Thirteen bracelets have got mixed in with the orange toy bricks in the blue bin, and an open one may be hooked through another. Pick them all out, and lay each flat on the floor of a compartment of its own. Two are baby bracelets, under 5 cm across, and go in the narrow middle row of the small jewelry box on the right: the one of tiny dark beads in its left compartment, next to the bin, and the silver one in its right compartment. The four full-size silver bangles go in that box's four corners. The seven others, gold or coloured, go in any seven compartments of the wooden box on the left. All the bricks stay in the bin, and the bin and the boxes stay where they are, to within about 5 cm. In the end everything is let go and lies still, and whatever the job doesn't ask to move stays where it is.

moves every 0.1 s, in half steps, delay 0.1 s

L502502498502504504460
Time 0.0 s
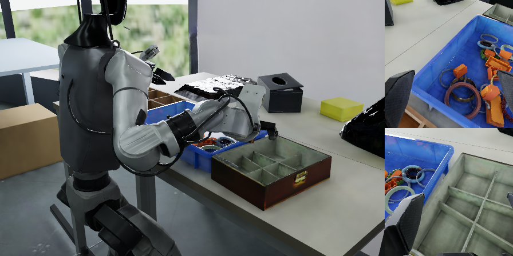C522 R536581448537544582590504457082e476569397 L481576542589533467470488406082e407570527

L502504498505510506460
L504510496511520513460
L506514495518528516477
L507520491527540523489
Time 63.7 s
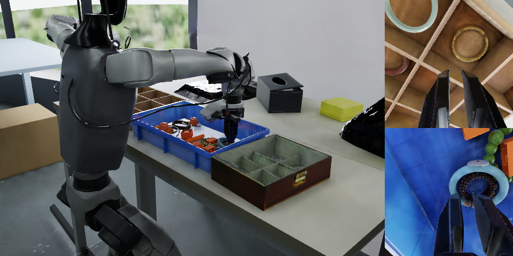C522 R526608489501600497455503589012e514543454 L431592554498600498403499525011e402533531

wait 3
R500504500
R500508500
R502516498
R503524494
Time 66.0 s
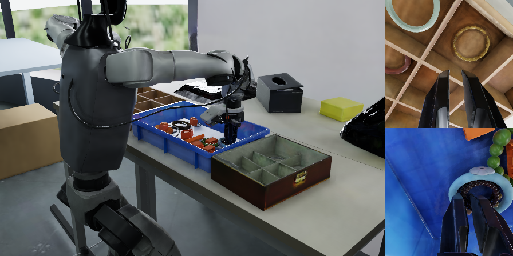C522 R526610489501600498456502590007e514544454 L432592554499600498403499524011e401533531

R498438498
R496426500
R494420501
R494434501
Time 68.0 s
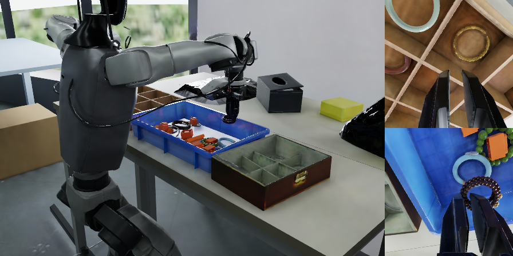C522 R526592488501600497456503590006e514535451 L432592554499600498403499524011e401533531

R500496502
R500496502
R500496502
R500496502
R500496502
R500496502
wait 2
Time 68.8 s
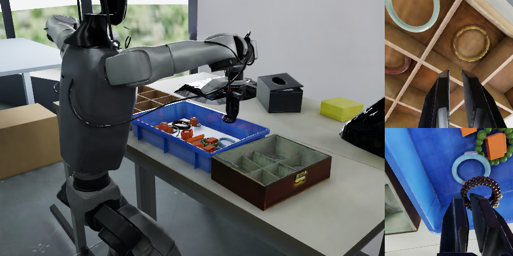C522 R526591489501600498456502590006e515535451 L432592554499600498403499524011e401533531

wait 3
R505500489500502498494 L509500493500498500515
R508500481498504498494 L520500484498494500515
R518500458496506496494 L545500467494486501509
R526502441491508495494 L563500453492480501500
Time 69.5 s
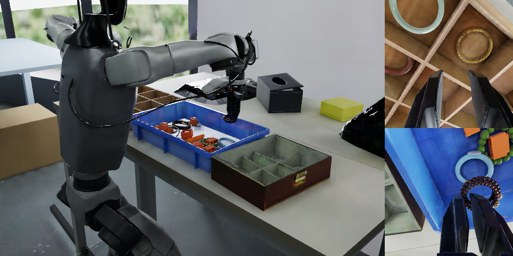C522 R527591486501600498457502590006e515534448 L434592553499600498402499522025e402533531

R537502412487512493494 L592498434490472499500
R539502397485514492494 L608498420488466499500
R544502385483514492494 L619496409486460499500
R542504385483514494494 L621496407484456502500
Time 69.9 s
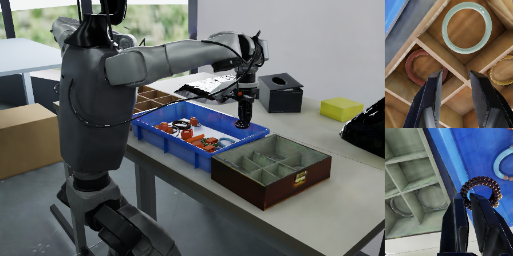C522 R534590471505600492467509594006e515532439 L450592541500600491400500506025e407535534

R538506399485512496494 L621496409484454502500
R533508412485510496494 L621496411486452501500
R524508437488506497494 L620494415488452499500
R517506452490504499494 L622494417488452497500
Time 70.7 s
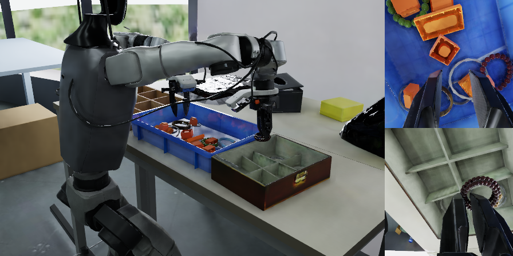C522 R542589451508598484476518596006e514532430 L494594506508596474409496458026e449545532

R499508492 L609486444493460491500
R499508492 L594486456495464490500
R499508492 L568486475497474492500
R499508492 L548488483499484494500
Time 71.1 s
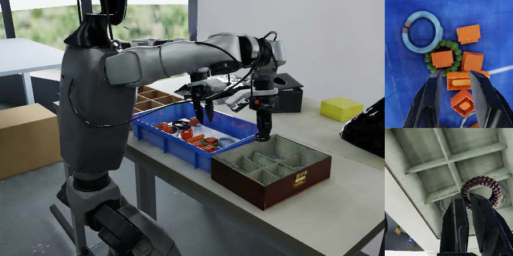C522 R542589452508598484476518596006e514532430 L511594494517594471421495439026e463548520

R499508492 L530488495501492494500
R499506494 L518488500503498494500
R499506494 L512486501505502493500
R499506494 L510488501505504493500
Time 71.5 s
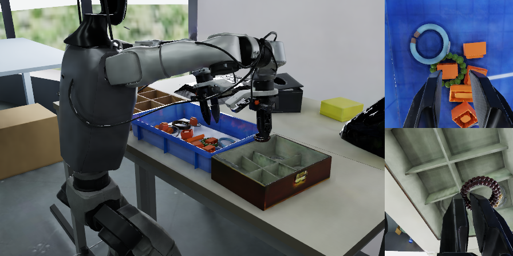C522 R542589451508598483477518596006e514532430 L514594493519594470425494434026e465548516

R500504496 L510488499505504493500
R500504496 L510488499505504493500
R500502496 L510488499506502495500
R500502496 L508488499506502495500
R500502496 L508488501506502495500
R500502496 L508488501505504493500
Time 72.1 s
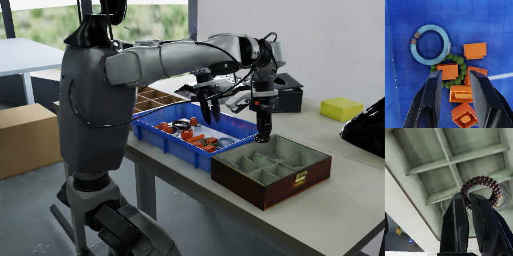C522 R542590451508598483477518595006e514532429 L515594492519594470426494434026e465548516

R500502496 L508488501505504493500
R500502496 L508488499505504493500
R502502496 L508488499506504495500
L508490499506504495500
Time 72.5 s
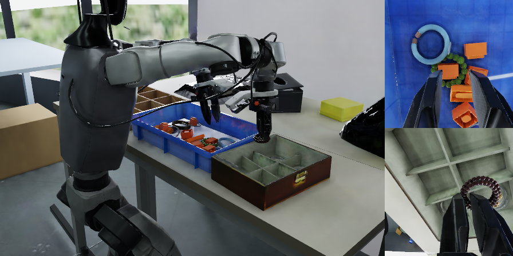C522 R542590451508598483477519595006e514532429 L515593492519594470425494434026e465548516

L508490501506504495500
L508490499506504495500
L508490499506504495500
L508490499506504495500
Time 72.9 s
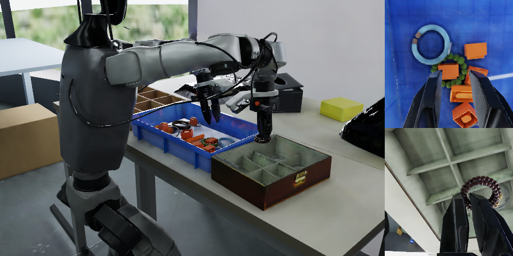C522 R542590451508598483477519596006e514532429 L515593493519594470425494434026e465548516

L508490499506504495500
L508490499506504495500
L508490499505504493500
L508488499505504493500
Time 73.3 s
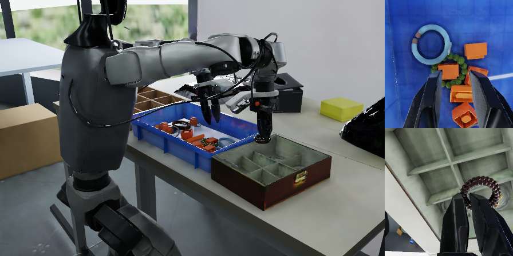C522 R542590450508598482477519595006e514532429 L515594493519594470426494433026e465548516

L508488499506504495500
L506490501506502495500
L506490501506502495500
L508490499506504495500
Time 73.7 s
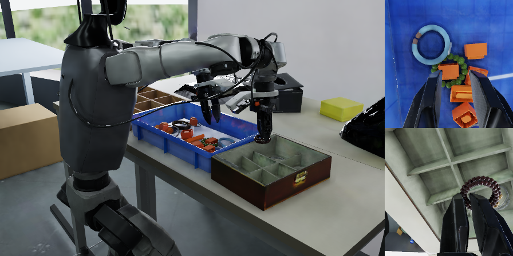C522 R542590450508598482477519595006e514532429 L515593492519594470425494434026e465548516

L508490501506504495500
L508490501506504495500
L508490499505504493500
L508490501505504493500
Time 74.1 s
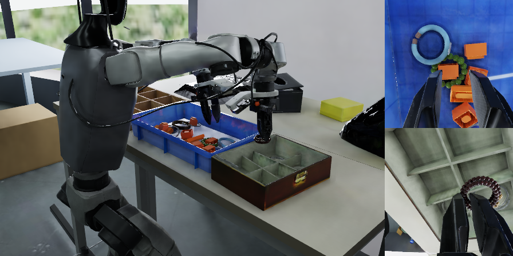C522 R542590450508598482477519595006e514532430 L515593492519594470425494434026e465548516

L508490499506504495500
L506490499504504496500
L508490501506502495500
L508490499506504495500
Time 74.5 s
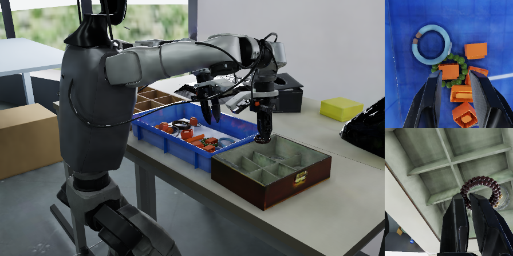C522 R542590450508598482477519595006e514532430 L515593493520594471426495433026e465548516

L506490499506504495500
L506490499506504495500
L506490499506504495500
R500506500 L512498499506508495500
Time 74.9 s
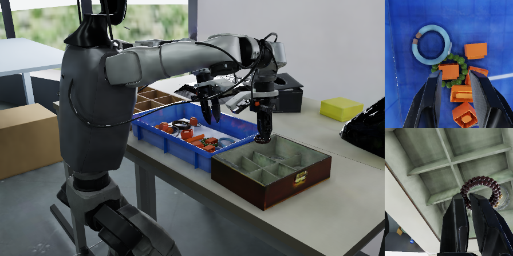C522 R542590450508598482477519595006e514532430 L515593492519594470425495434026e466548515

R502510500 L518508496506514495500
R502524500 L528528495506520495500
R504534502 L531542493506526495500
R504546502502500496494 L529552493506522495500
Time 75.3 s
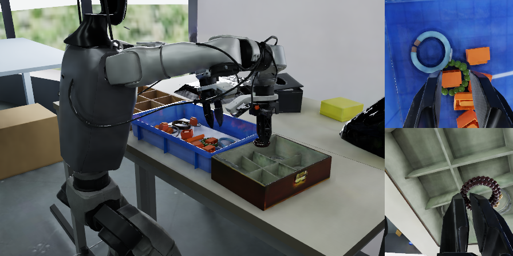C522 R542593450507598482476520595006e515534430 L517597491517593468421494439026e467549513

R504552504 L526552495508514495500
R504552504 L520542498508508495500
R506550503 L516532500510506495500
R506542503 L513520505510504495500
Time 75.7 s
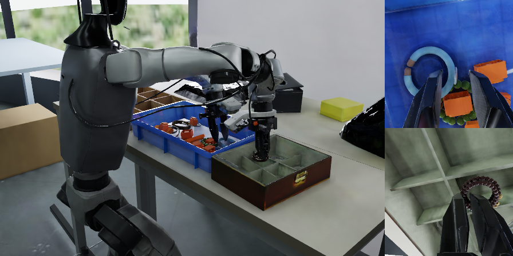C522 R542604450507598482476519595006e516538431 L521607488516593466417494445026e469553505

R506534501 L510512503508504497500
R504522502 L507504505508504497500
R504514502 L505500506508506497500
R504506502 L505494506508506497474
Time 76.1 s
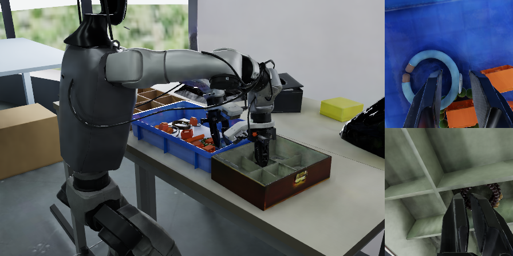C522 R542609450508598482476519595006e516540432 L521609488517593467417495444026e469554501

R504502500 L504496502508506497474
L504496502508506497488
L504496502508506497491
L502496502508506497491
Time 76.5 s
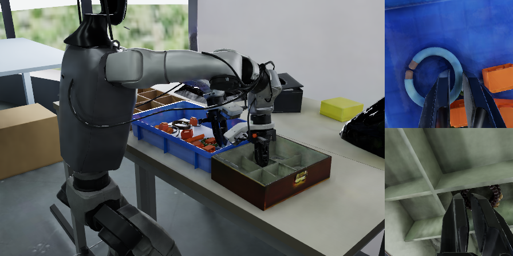C522 R542610450508598482476519595006e516541432 L522609488517593467417495444010e469554502

L504496502508506497491
R502498500500500500514 L502496500508506497491
R502498500500500500507 L504496502508504497491
L504494502508506497491
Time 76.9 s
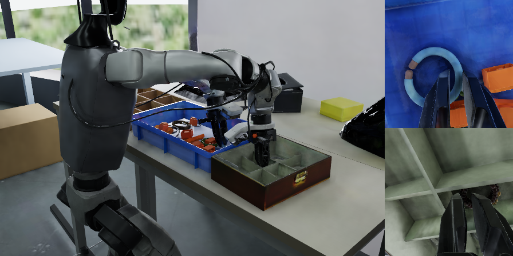C522 R542609450508598482477519595012e516541432 L521609488517593467417495444010e469554502

L504496502508506497491
L504496502508506497491
L504494502508506497491
L504494502508506497491
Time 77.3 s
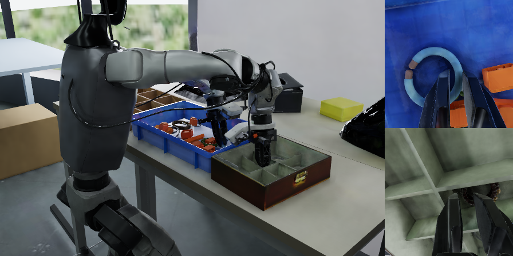C522 R543609450508598482477519595013e516541432 L521609488517593467417495444010e469554502

L504488502508506497491
L504482502508506497491
R500494502 L504460502508506497491
R500490502 L504442500506506495491
R500470502 L504422496503506490491
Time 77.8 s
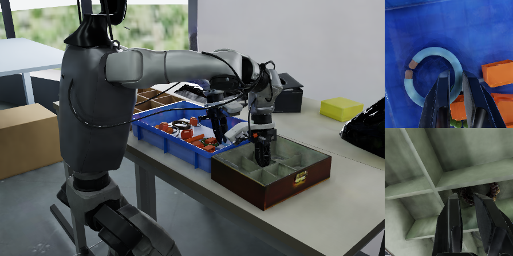C522 R543609450509598482476519595013e516540432 L522606489517593468417496444010e469553504

R498454500 L503412490501506486491
R496436500 L502424484501506486491
R492428501 L502440484501506488491
R492438501 L503464488501506492491
